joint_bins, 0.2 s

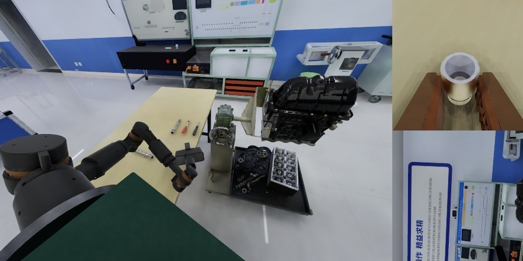R joints 142 14 150 136 101 -88 -33, 107 -494 620, 99 1 15, 15 -1 -99, 72. L joints 20 64 24 -114 -17 119 -141, 466 400 17, 61 60 -51, 70 -71 0, 13. Base. Head 35 43. Camera 91 32 625, 59 46 -66, 57 -82 -6

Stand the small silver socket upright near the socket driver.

128 128 128 128 128 128 128 255 128 128 128 128 128 128 128 146 128 128 128 128 128
